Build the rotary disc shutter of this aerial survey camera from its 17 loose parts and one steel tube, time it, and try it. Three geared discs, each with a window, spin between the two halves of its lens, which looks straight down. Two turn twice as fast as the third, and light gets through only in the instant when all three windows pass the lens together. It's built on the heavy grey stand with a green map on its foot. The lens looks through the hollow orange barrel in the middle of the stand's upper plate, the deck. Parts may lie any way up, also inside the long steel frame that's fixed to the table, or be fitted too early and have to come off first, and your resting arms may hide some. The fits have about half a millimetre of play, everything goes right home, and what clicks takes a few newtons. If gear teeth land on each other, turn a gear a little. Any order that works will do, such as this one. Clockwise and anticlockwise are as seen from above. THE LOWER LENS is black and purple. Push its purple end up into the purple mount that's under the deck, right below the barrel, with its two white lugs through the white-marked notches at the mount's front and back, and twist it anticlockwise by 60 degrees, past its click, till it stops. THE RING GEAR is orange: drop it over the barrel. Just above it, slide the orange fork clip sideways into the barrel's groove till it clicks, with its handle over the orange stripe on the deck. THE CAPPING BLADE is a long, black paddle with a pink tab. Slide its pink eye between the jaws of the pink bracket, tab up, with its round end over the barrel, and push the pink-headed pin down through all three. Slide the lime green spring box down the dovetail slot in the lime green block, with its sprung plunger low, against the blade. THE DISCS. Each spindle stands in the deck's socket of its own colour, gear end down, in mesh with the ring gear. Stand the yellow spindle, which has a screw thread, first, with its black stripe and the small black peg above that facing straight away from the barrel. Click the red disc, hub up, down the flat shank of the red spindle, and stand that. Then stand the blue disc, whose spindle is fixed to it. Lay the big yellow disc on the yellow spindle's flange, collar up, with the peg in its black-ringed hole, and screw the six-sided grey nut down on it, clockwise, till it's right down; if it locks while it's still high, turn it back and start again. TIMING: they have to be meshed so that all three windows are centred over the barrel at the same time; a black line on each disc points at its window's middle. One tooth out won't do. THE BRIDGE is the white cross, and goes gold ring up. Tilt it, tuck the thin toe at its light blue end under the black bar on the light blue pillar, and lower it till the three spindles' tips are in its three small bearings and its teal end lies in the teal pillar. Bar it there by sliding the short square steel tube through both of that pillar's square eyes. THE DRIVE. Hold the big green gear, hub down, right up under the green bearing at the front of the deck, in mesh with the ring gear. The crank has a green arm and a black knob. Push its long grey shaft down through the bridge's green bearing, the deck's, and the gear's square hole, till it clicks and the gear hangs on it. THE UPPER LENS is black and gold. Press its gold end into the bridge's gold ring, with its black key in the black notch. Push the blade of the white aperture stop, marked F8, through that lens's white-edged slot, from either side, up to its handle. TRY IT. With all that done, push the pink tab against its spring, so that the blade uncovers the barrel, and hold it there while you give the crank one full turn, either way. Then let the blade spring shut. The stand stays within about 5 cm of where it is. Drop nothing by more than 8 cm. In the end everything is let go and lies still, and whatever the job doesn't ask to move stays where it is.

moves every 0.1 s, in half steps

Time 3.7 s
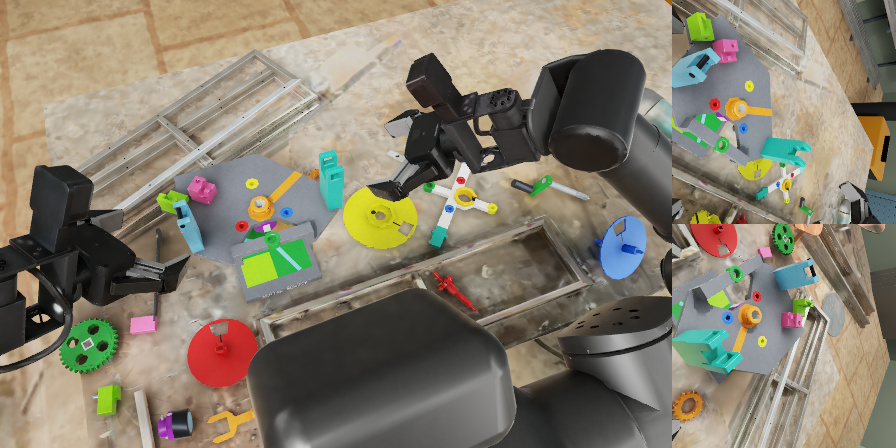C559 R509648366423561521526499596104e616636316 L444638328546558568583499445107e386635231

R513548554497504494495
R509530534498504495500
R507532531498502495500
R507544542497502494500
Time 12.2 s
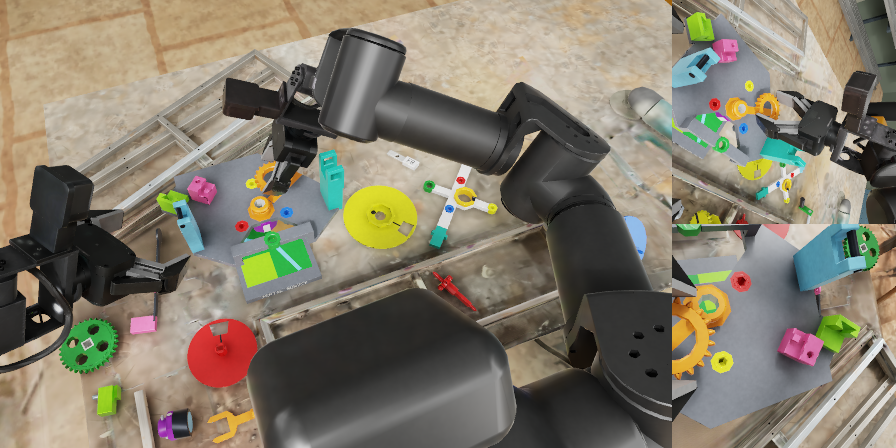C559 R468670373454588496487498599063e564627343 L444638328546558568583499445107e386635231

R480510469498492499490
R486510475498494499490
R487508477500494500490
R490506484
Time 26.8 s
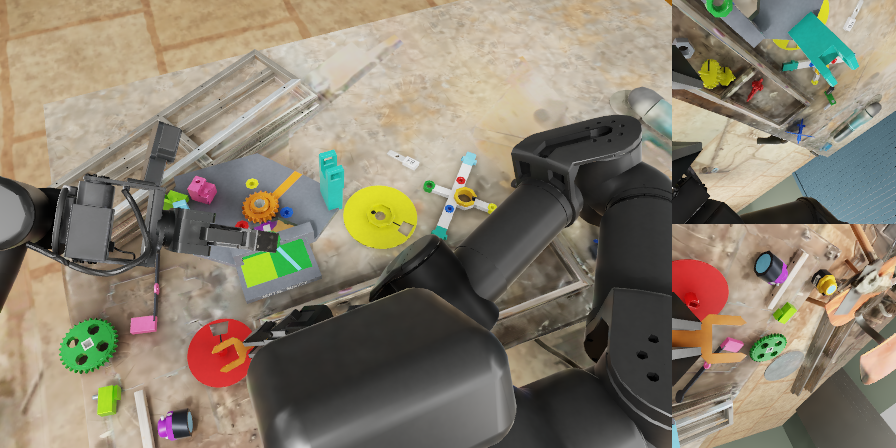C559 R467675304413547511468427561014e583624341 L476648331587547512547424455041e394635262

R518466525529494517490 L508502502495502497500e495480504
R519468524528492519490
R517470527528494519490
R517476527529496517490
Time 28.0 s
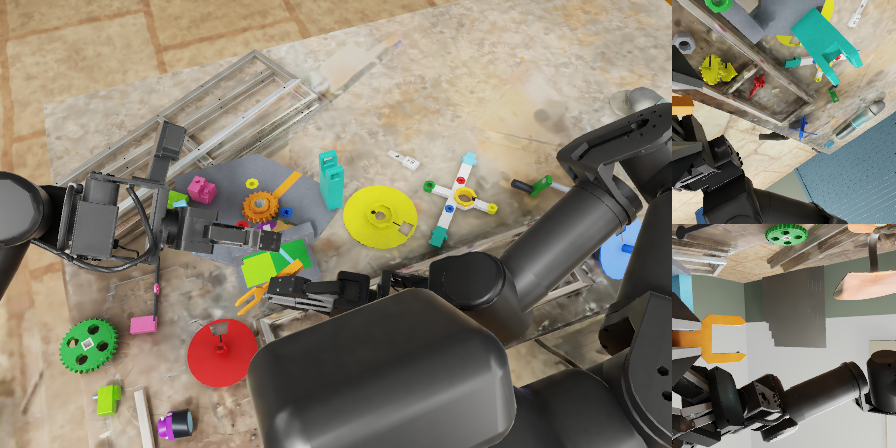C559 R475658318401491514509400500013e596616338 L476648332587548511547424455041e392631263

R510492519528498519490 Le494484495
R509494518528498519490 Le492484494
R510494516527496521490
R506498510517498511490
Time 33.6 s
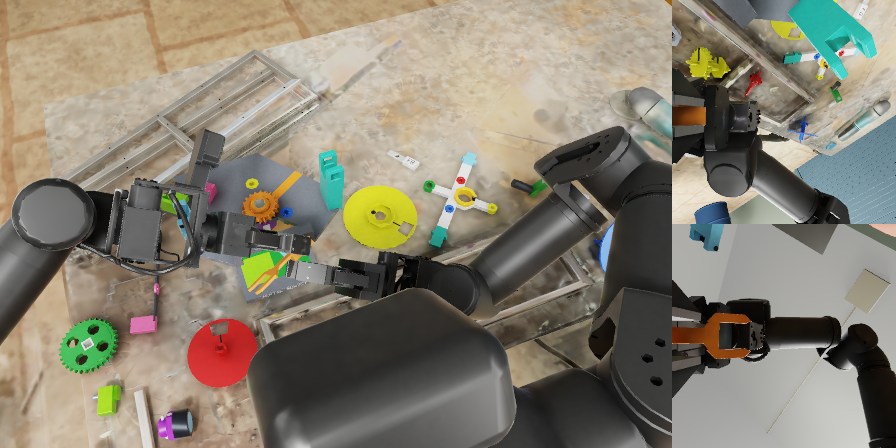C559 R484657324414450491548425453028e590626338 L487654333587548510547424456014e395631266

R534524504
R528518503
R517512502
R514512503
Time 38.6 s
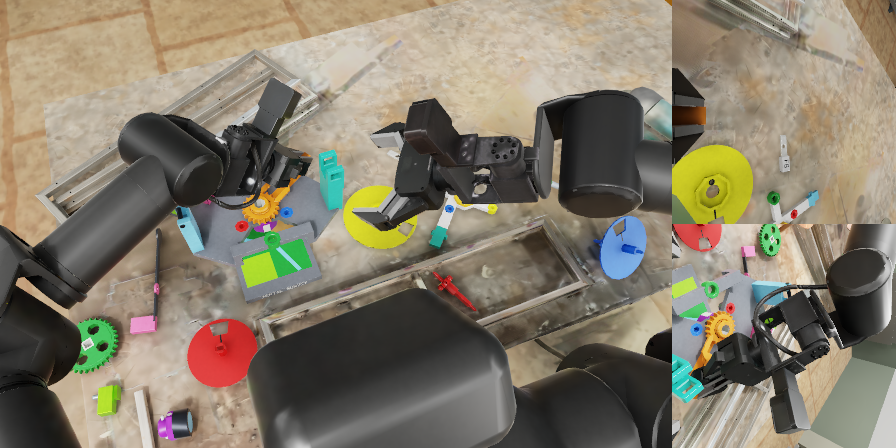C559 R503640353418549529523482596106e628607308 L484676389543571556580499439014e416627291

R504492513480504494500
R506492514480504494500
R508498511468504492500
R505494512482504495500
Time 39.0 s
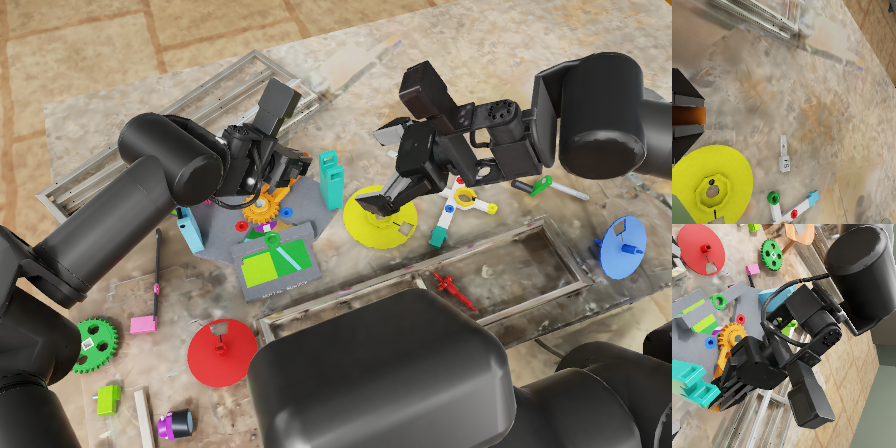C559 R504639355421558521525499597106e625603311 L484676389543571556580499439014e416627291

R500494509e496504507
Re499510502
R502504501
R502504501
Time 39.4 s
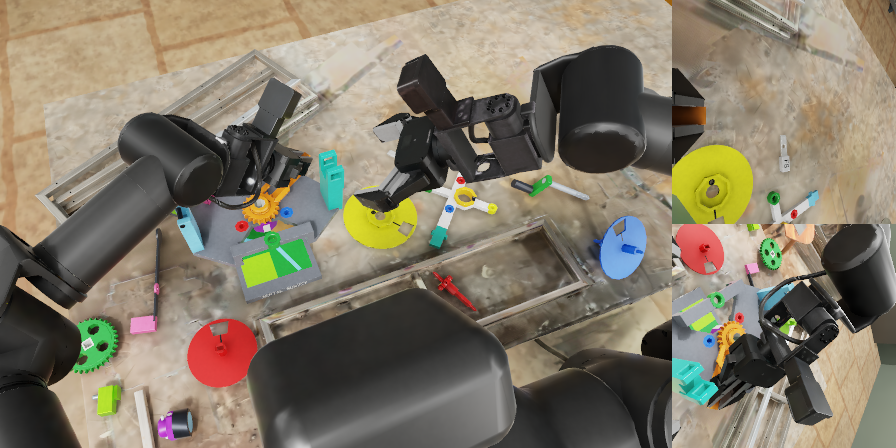C559 R504639355421558521525499597106e625603312 L484676389543571556580499439014e416627291

R502502501
hold
hold
hold
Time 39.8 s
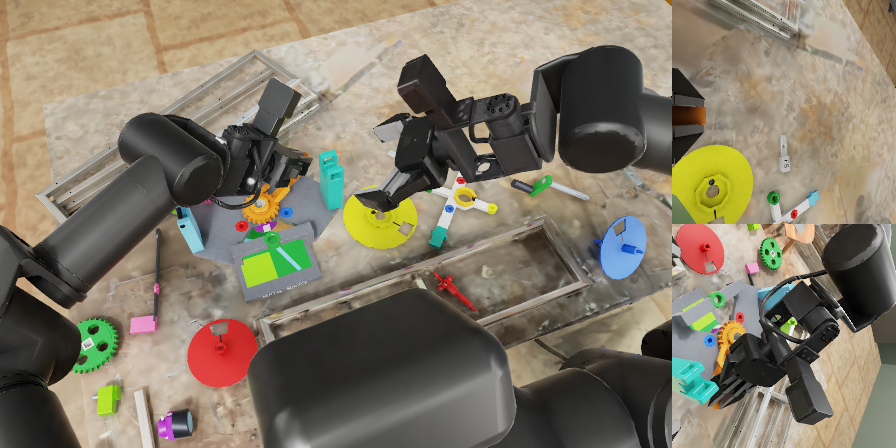C559 R504639355421558521525499597106e625603312 L484676389543571556580499439014e416627291

hold
hold
L499502497497502501490
L496502495
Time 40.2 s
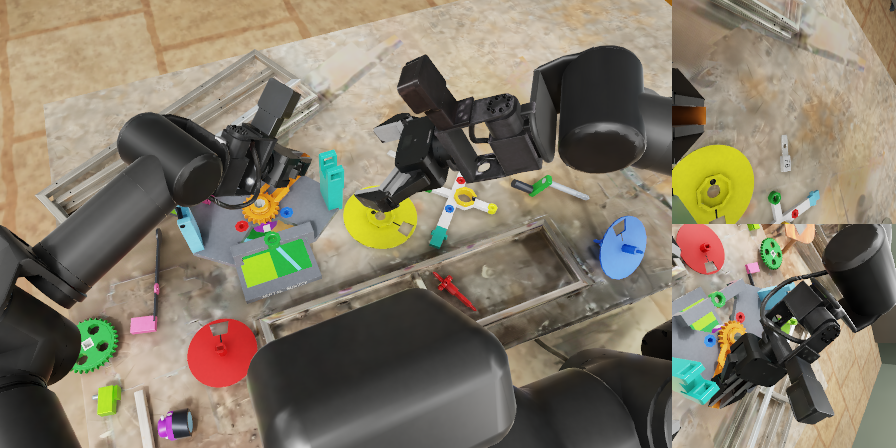C559 R504639356421558521525499597106e625603312 L483677389543571555579499439014e416627291

L495500493
L496500491
L499500493
L501498494
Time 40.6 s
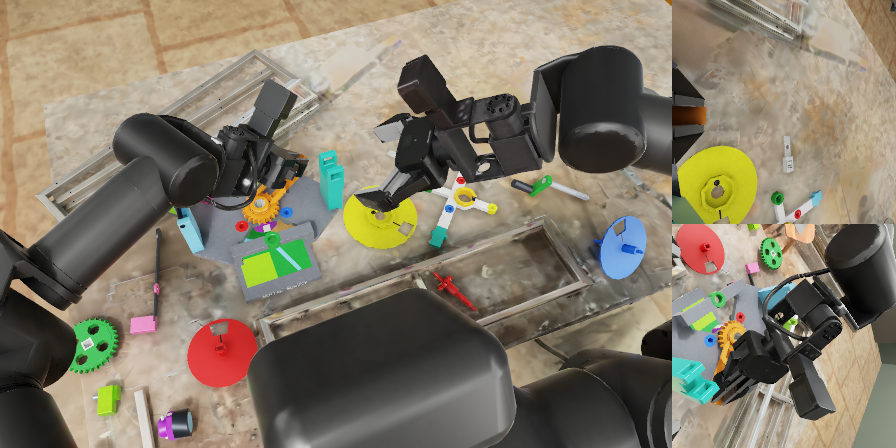C559 R504639356421558521525499597106e625603312 L482677388543572555579499439014e415627290

L501498494
L501500494
L500504496
L499502493
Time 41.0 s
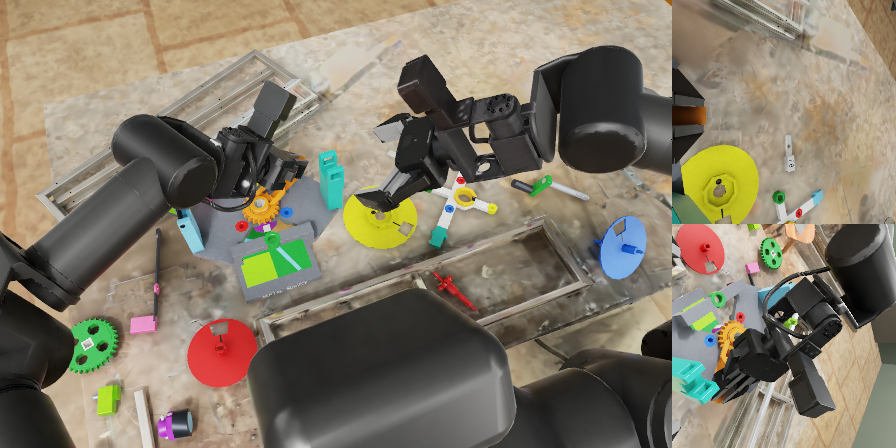C559 R504639356421558521525499597106e625603312 L482677387543571555579499439014e414627290

L498500490
L497500494
L499500497
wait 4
L496502491
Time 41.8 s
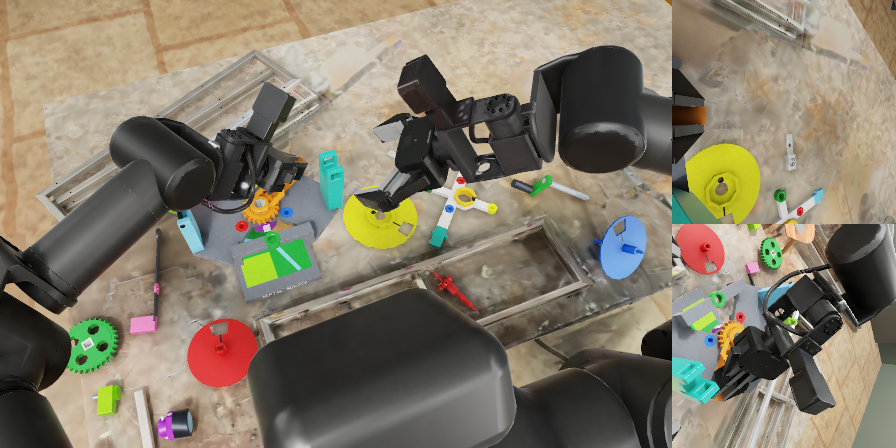C559 R504639356421558521525499597106e625603312 L482677386543572555579499439014e413627289

L491502486
L488502485
L486504484
L486506484
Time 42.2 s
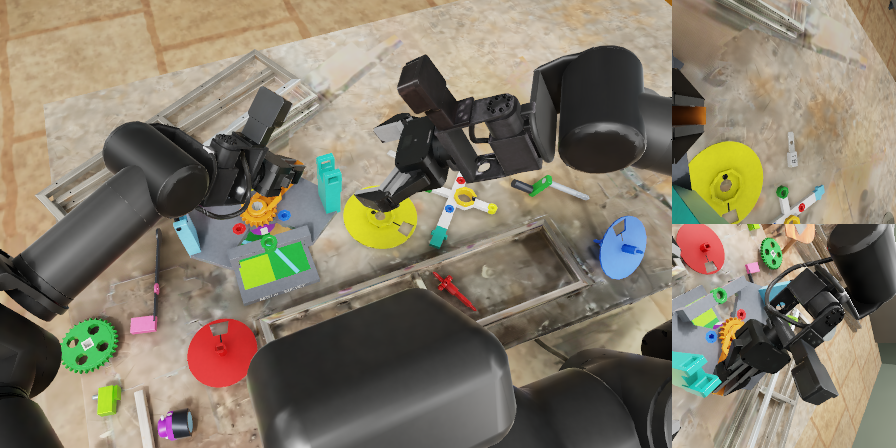C559 R504639356421558521525499597106e625603312 L480676384544571555579499438014e411628287

L485506485
L486506488
L484508487
L484508487
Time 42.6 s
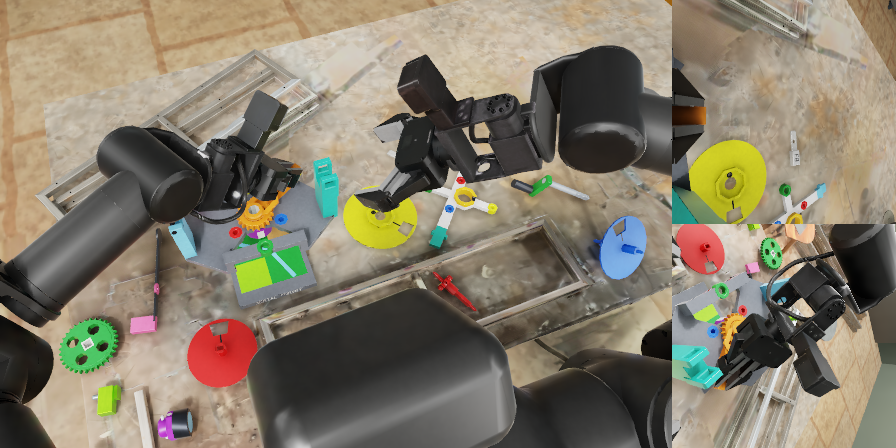C559 R504639356421558521525499597106e625603312 L479676382544571555579499438014e409628286

L484508487
L488508492
L489508494
L490508497
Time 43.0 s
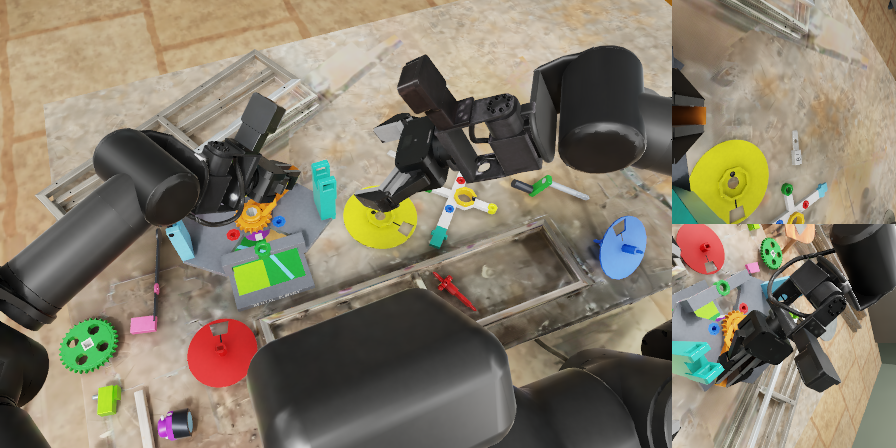C559 R504639356421558521525499597106e625603312 L479676381544571555579499438014e408628285

L490508497
L490508497
L490508497
L491508495
L491508495
L490508497
L492508498
L492508498
L490508497
L490508497
L496508500497500501490
L499508502497502501490
L501508503
L502506505499502502490
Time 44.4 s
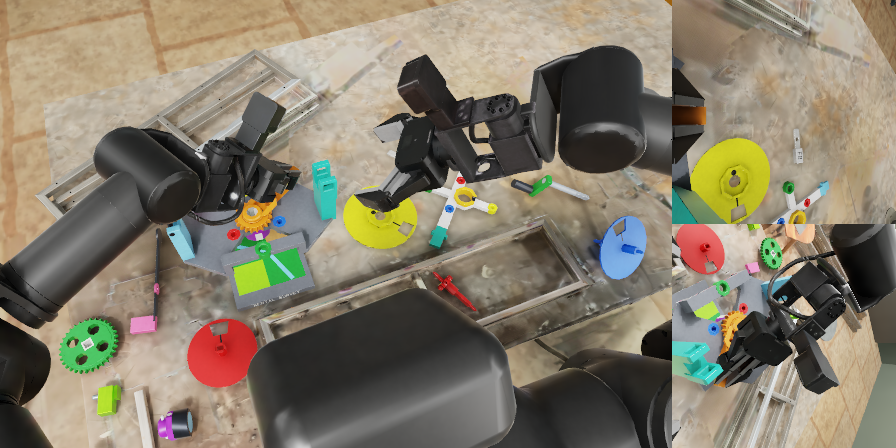C559 R504639356421558521525499597106e625603312 L479676381545571554578498437014e409628285

L505504507502504501490
L505504507
L503504504
L501504503
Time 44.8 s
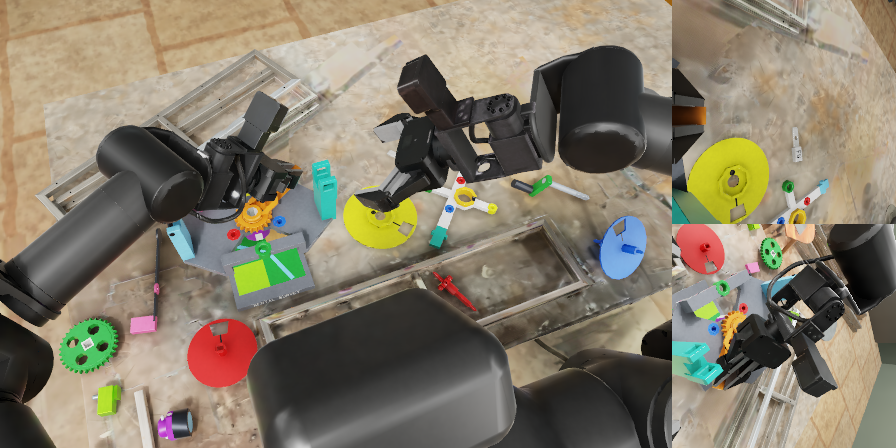C559 R504639356421558521525499597106e625603312 L480677382545571554577499436014e410628286

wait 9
L501498498
hold
L502498496
L502496496500498500490
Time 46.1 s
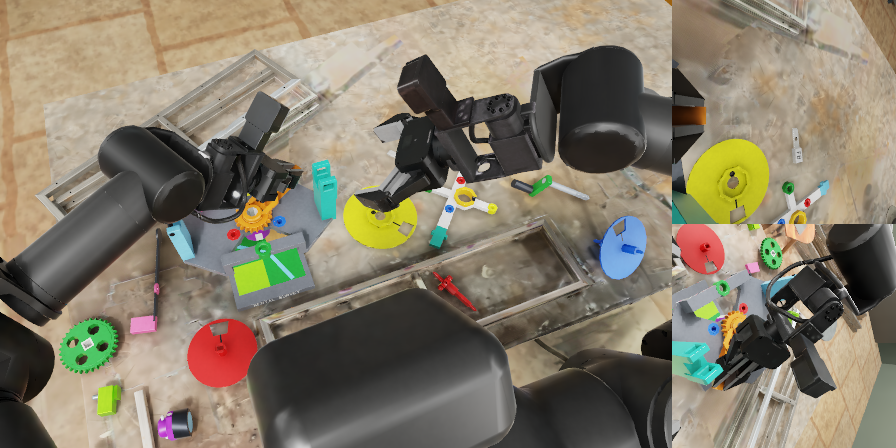C559 R504639356421558521525499597106e625603312 L480677382545571554577500437014e410628286

L500496496
L499496493
L497496492
L496496491
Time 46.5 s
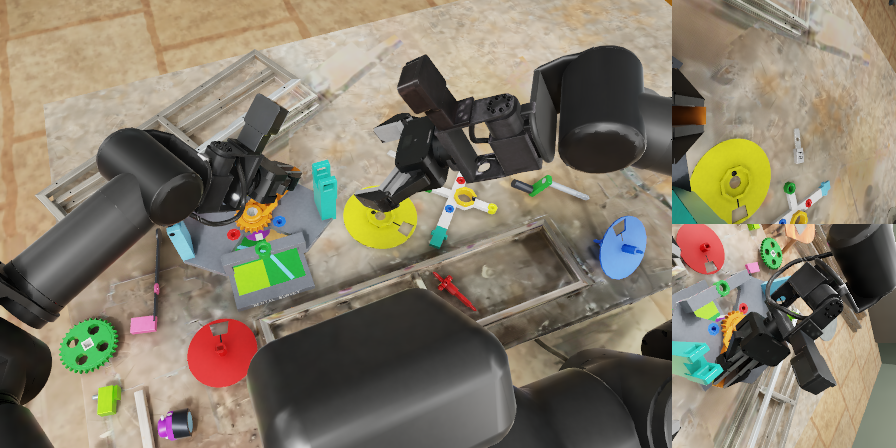C559 R504639356421558521525499597106e625603312 L479677381544571555578500437014e409628285

L495496493
L494498490
L496498491
L497500494
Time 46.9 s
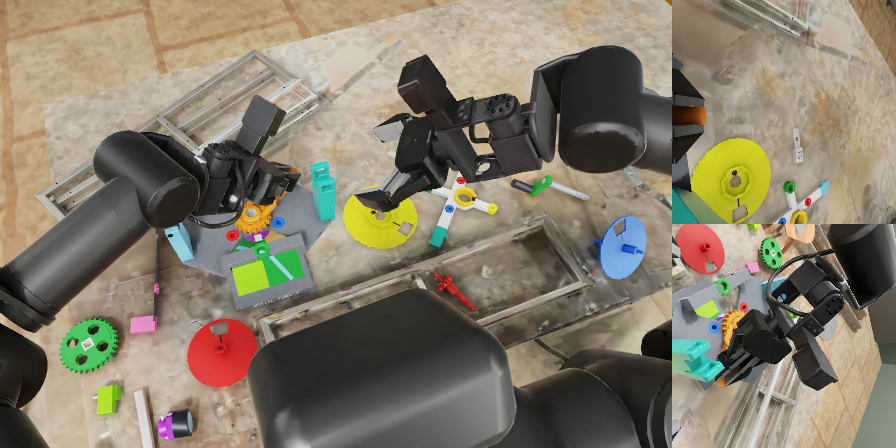C559 R504639356421558521525499597106e625603312 L479677381545570555578500437014e408628284

L497500496
L497500496
L497500496
L497500496
L498500495
L498500495
L497500496
L497500496
L497500496
L497500496
L498500495
L499500497
hold
L500500500
L502500501
L502498501
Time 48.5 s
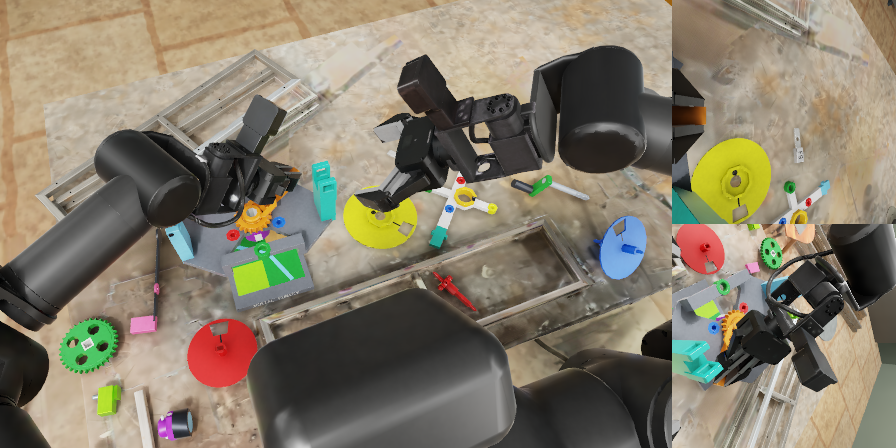C559 R504639356421558521525499597106e625603312 L479677381545571555578500437014e408628285

L504498502
L504496502
L503496499
L501496498
L502496496
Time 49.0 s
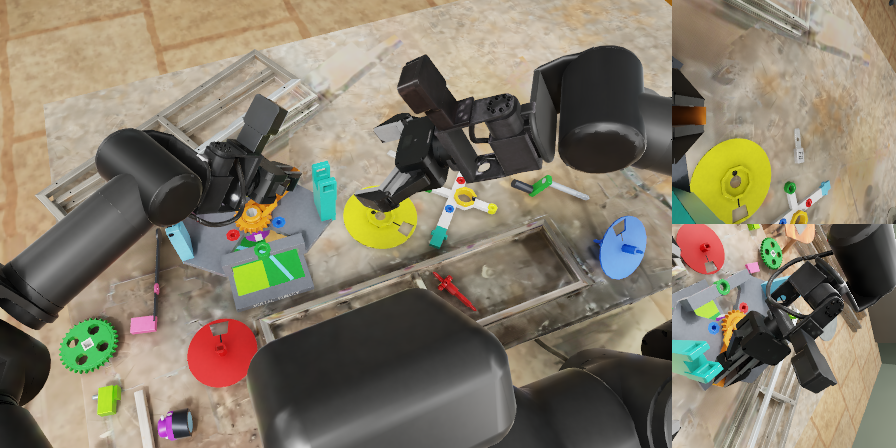C559 R504639356421558521525499597106e625603312 L479677381544571554578500437014e409628285

L500496496
L498496495
L498496495
L499496493
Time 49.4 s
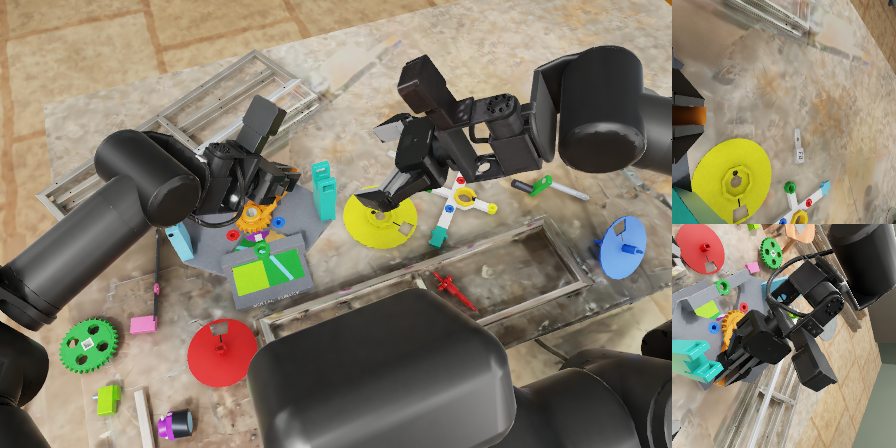C559 R504639356421558521525499597106e625603312 L479677381544571555578500437014e408628285

L498498495
L500498496
L500498496
L500498496
L500498496
L500498496
L500498496
L500498496
L500498496
L500498496
L500498496
L500498496
L500498496
R499530497503500508500 L502498496
R497558494503500515500 L503500499
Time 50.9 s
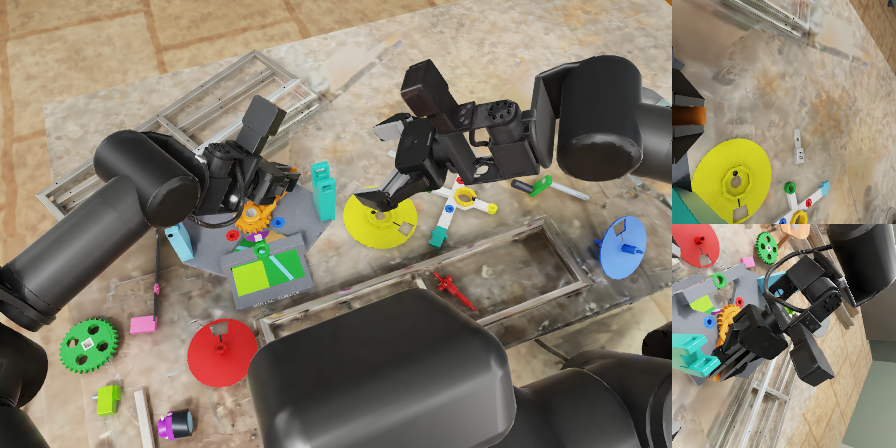C559 R503641357419554524526497597106e626605311 L479677380544571555578500437014e408628285

R498570483498498512500
R497568485500498513500 L502498501
R496572487501498516500 L504498502
R499570484497498514500 L504498502
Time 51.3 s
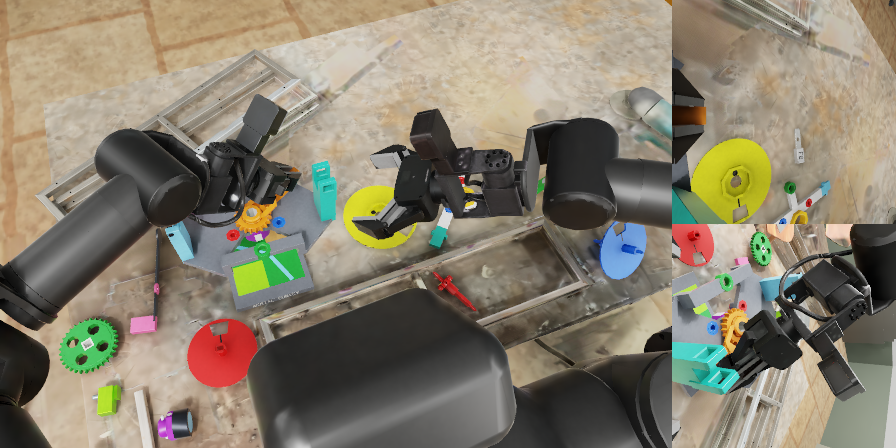C559 R502653355414545524525497597106e628610308 L479677381544571555578500437014e408628285

R500570487498500512500 L505498503
R498574490502500514500 L504498505
R499570488500500513500 L504498505
R499572488498500512500
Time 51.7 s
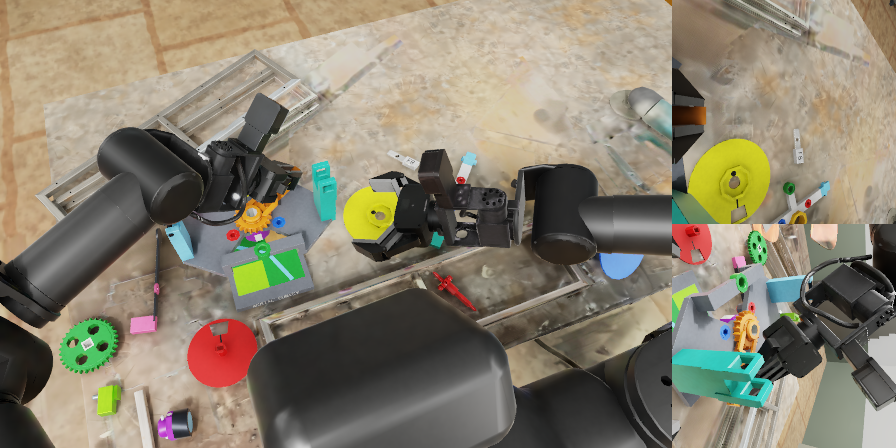C559 R502666354409533525525498597106e626614311 L479677381544571554578499437014e409628285

R497570489500500513500
R499570488501498512500
R500544491499498506500
R501536494498500504500e488524510
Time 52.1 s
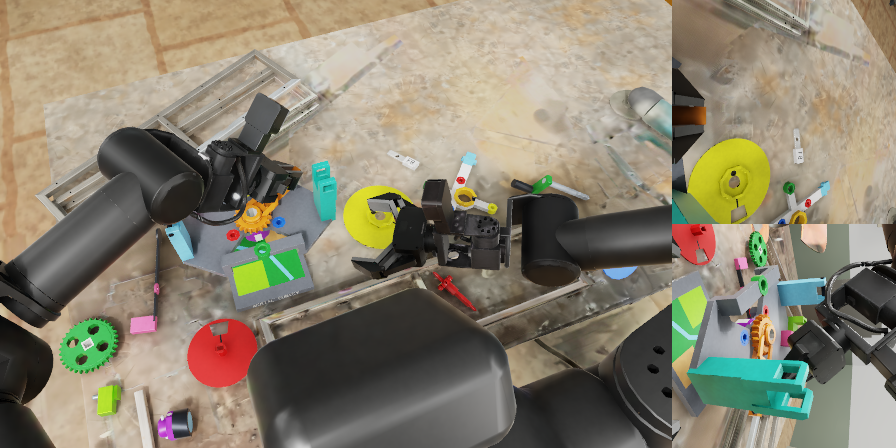C559 R502676352407527524525499597106e622617316 L479677381544571554578499437014e409628286

R497530496503500508500e487528511
R498534495501500507500
R498528495
R498520495500500504500
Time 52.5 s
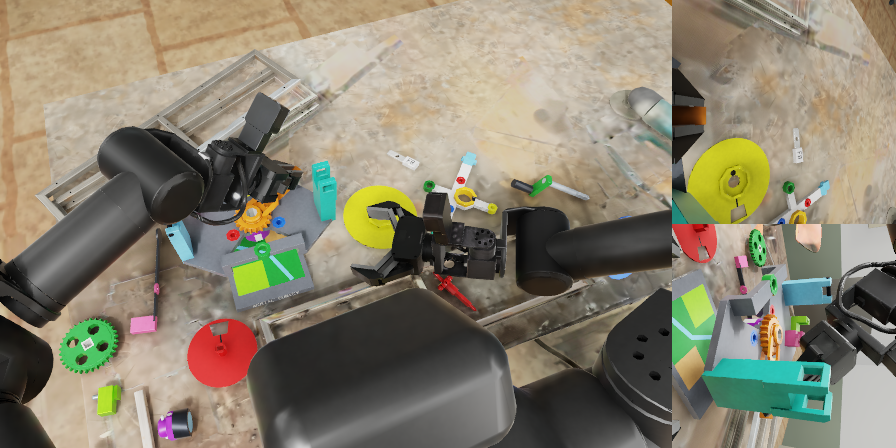C559 R501682352406521525525499597106e619622318 L480677381545571554578499437014e409628286

R498516495
R500520496501498503500
R499516497
R499518497500500504500
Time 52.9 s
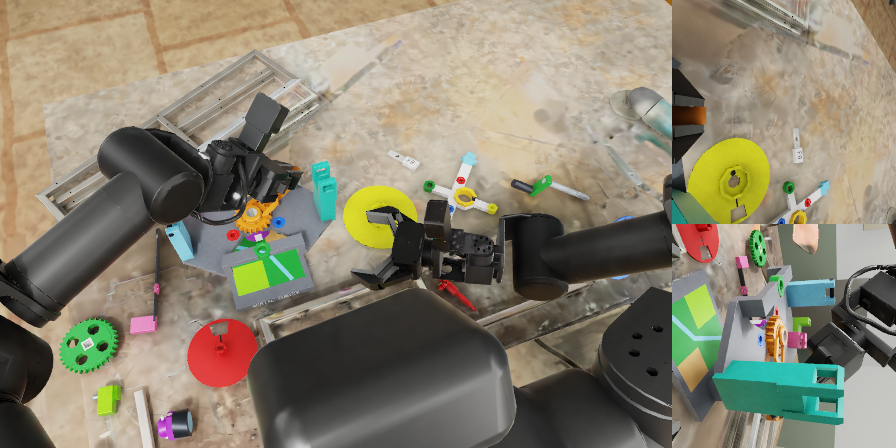C559 R501685352405519525525499597106e617625320 L480677381545571554578499437014e409628286

R497510496
R498508495
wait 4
L501498498
L501498498501502498490
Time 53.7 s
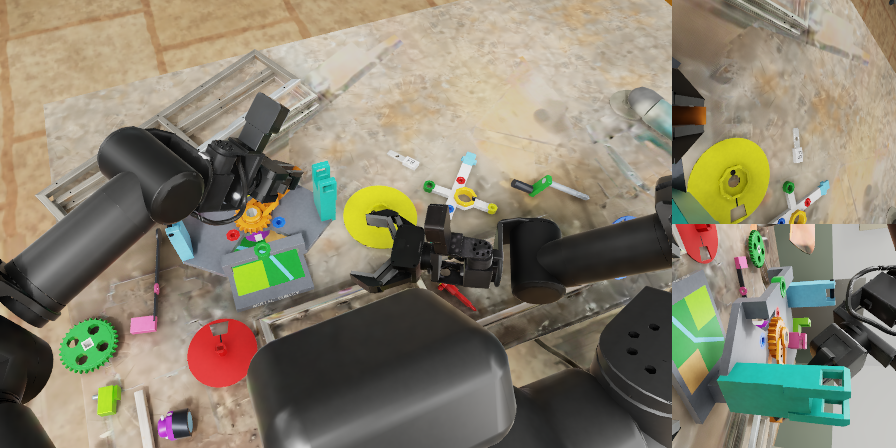C559 R501686351405518525525499597106e616626321 L480677381545571554577499437014e409628286

L500498500
L496500498
L497500496
L496500495
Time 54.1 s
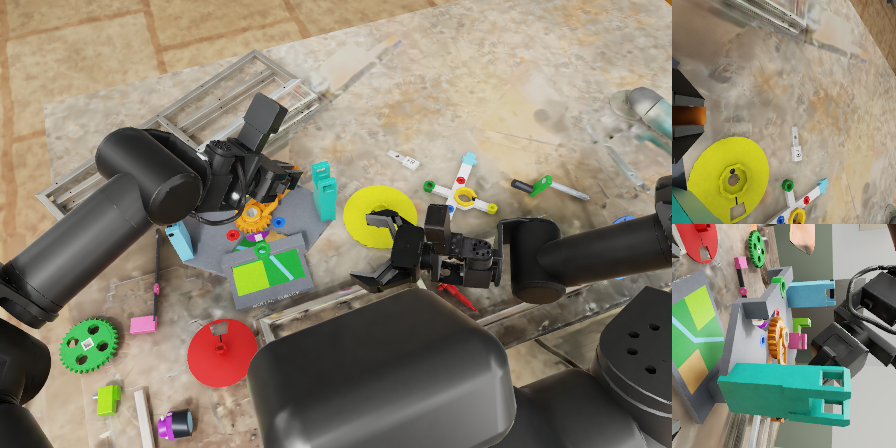C559 R501686351405518525525499597106e616626321 L480676381545571554577499436014e409628285

L496500495
L497500494
L497502494
L495502493
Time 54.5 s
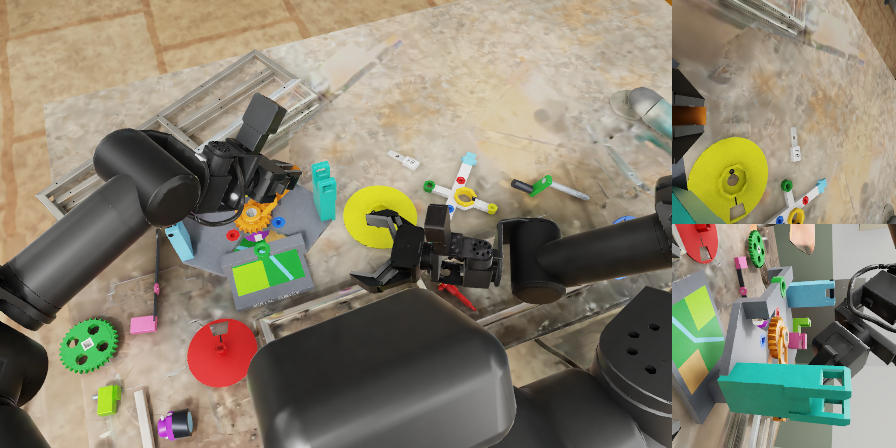C559 R501686351405518525525499597106e616626321 L479676381546570555577500436014e408628285

L495504493
L495504493
L495504493
L497506494
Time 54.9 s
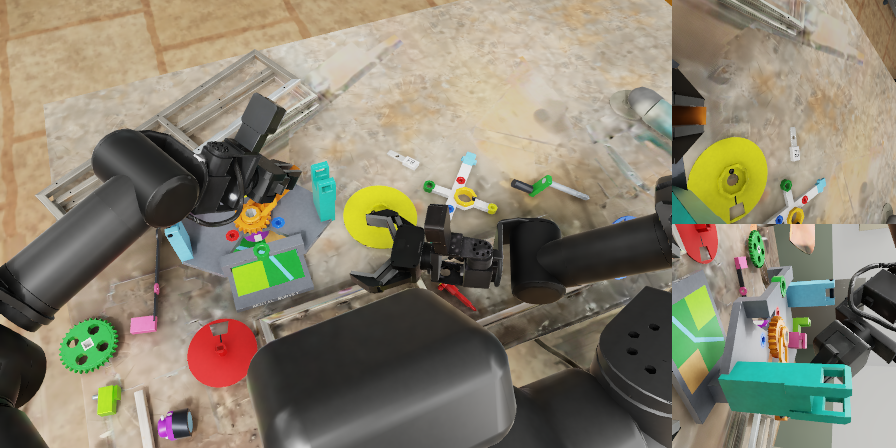C559 R501686351405518525525499597106e616626321 L479675381546570555577500436014e408628284

L497506494
L497506494
L497506494
L497506494
L497506494
L497506494
L497506494
L497506494
L497508494
L497508494
L497508494
L497508496
L497508496
L499508497
L497508496
L496508495
L497508494
L497508494
L495508493
L495508493
L495508493
L497508494
L497508494
L497508494
L497508494
L497508494
L497508494
L497508494
L497508494
L497508494
L497508494
L497508494
L497508494
L497508496
L499508497
L499508497
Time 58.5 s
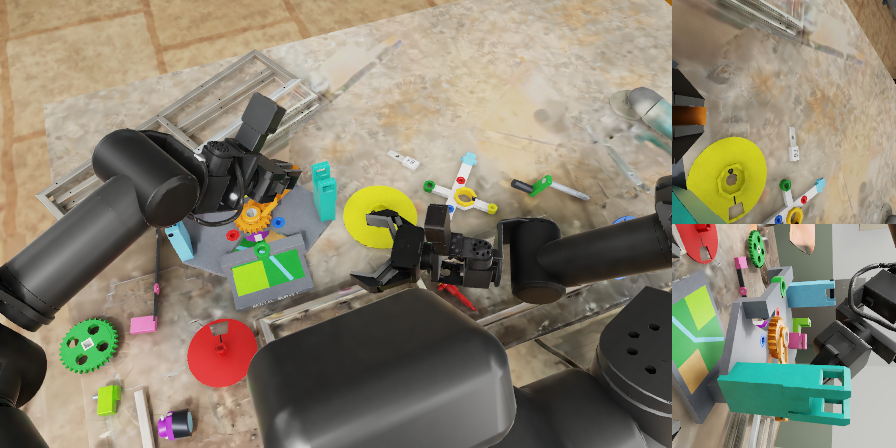C559 R501686351405518525525499597106e616626321 L479675381546570555577500436014e408628284

L499508497
L500508500
L502508501
L504504502
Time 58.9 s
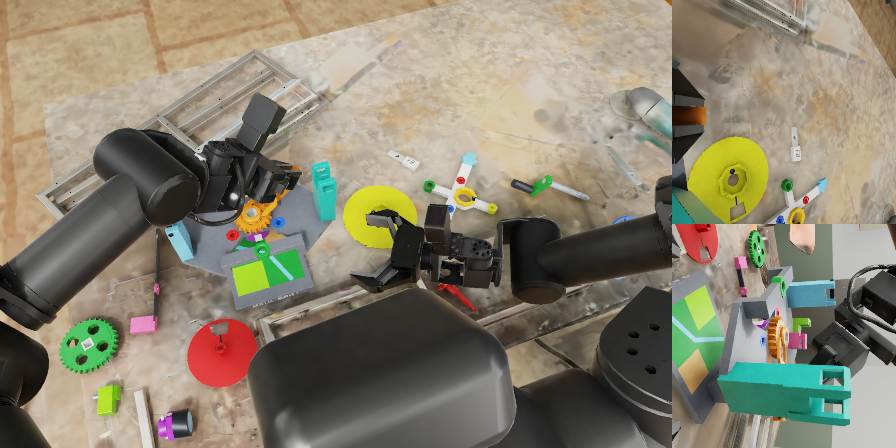C559 R501686351405518525525499597106e616626321 L479676381546570555577499436014e408628285

L504504502
hold
L500502500
L499502497
L499502497
L497502496
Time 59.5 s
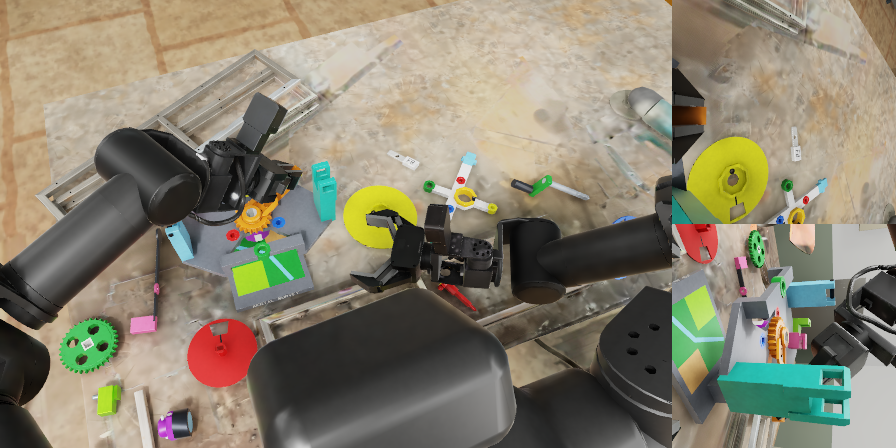C559 R501686351405518525525499597106e616626321 L480676381546570554577499436014e409628285

L497502496
L499502497
L499502497
L499502497
hold
hold
L499502497
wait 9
L499500497
hold
L497500496
L497500496
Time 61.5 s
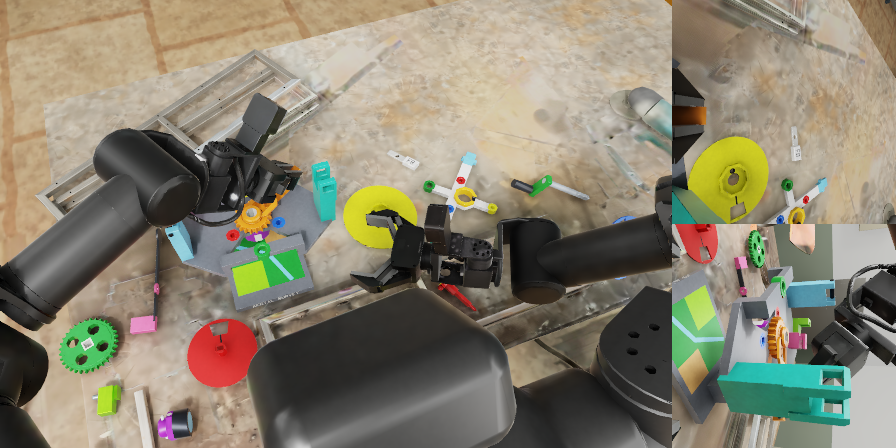C559 R501686351405518525525499597106e616626321 L479676381546570555577499436014e408628285

L497502496
L497502496
hold
L497502496
L497502496
L497502496
L497502496
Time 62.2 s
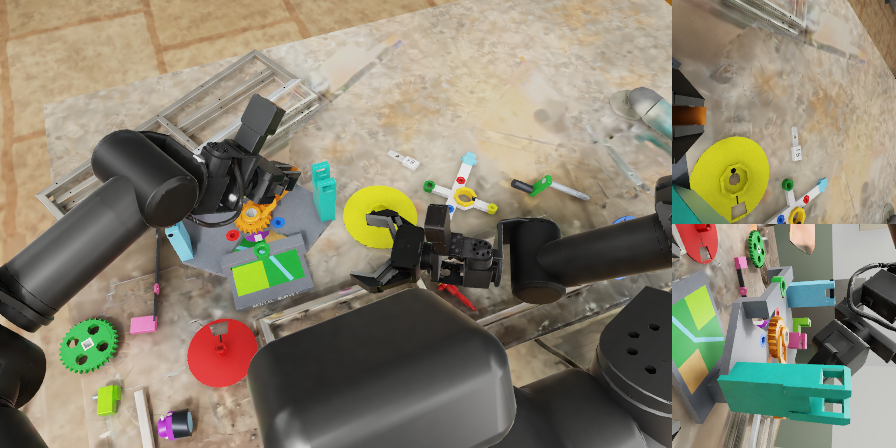C559 R501686351405518525525499597106e616626321 L479676380546570555577499436014e408628284

L497502496
L497502496
L499502497
L499502497
L499502497
L499502497
L499502497
L499502497
L499502497
L499502497
L499502497
L499502497
L497502496
L496502498
L495504497
L495504497
L496504495
L497504494
L497504494
L499504493
L497504494
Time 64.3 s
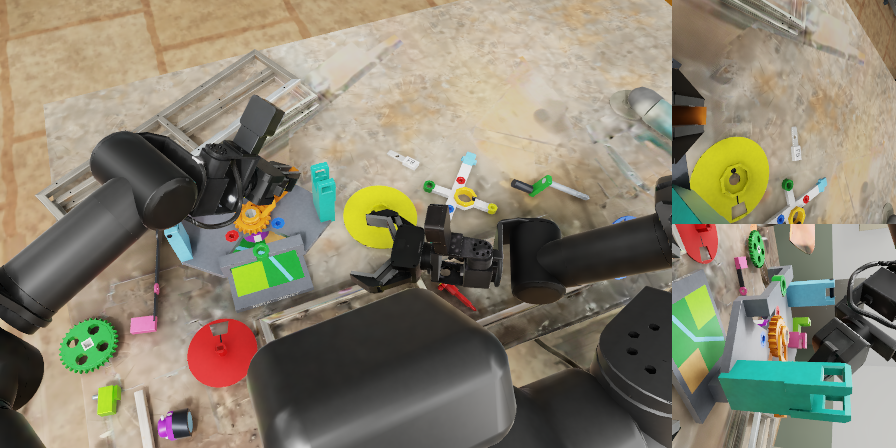C559 R501686351405518525525499597106e616626321 L479676380546570555577500436014e407628284

L497504494
L497504494
L495504493
L494504495
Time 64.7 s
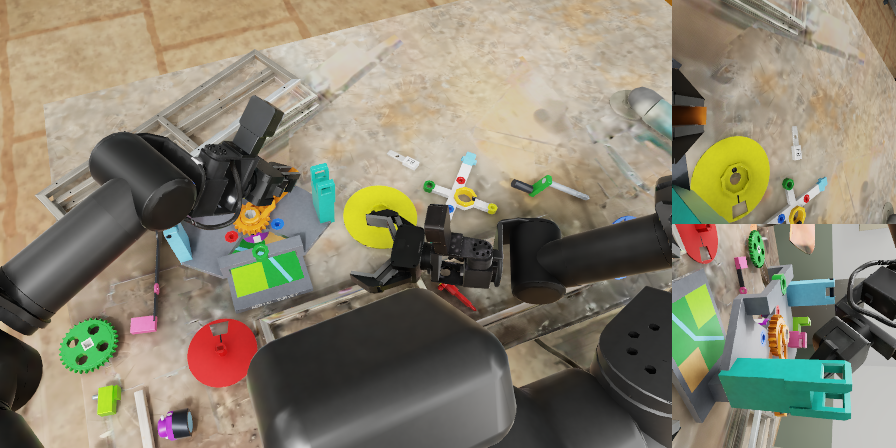C559 R501686351405518525525499597106e616626321 L479675380546570555577500436014e407628283

L496504495
L496504495
L496506495
L496506495
L496504495
L496504495
L495506497
L495506497
L496504495
L496504495
L495506497
L495506497
R490496484515494501493 L498504499
R479494467529490504493 L503504504
R476496460530488507486 L503504506
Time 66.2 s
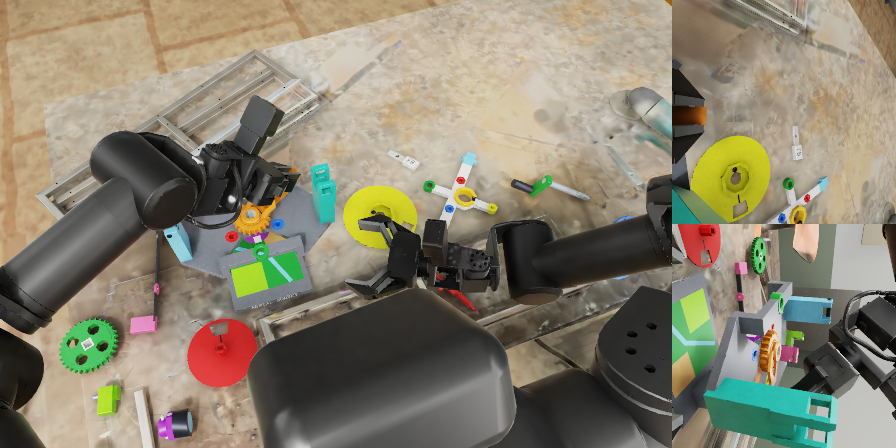C559 R499685346403513522520486597099e614628322 L479676380546570554577499436014e407628284

R476496459531488505490 L504502509
R476496460531490505486 L509500514
R476494460531490505490 L512498515
R476496460533488506486 L515494519
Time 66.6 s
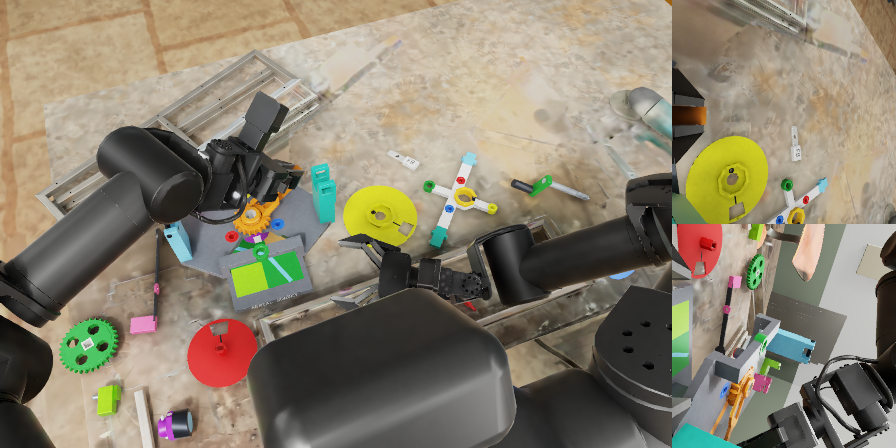C559 R494684337401504516513463592083e610631324 L480676382546571554577499436014e410627286

R475496462533488506491 L518492523
R475496462531490505487 L512468515
R476494460531490505490e490516502 L503444506
R475492458533488506486e491516500 L497442496493496487490
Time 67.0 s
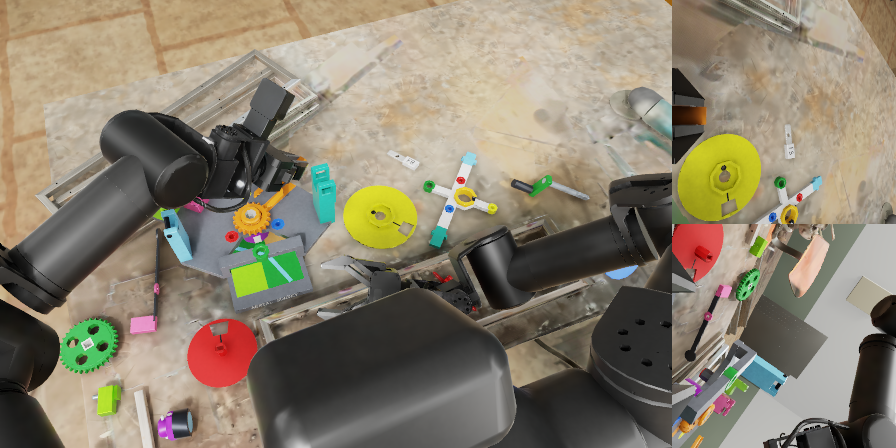C559 R489683328400497507507442581067e607633326 L482671383547571552577496436014e411625288

R474492459532490508490 L499454484483492476490
R474492459530490507486 L490466477479488471490
R475492458531488505490 L489468474480488469490e484520483
R474492459533488506487 L484468469480488469490e482522477
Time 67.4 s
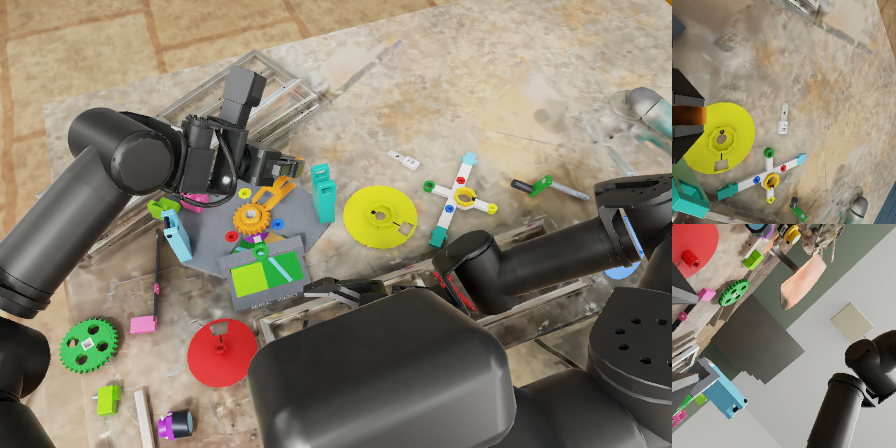C559 R484682319400493497504424565051e604635327 L481664376558568544578470444014e408626285

R474490459533488506491 L486468466480488469490
R474490459533490506491 L482470461479490471490
R474488459532490508494 L482474457479490471490
R474488459532488508500 L478478455479488471490
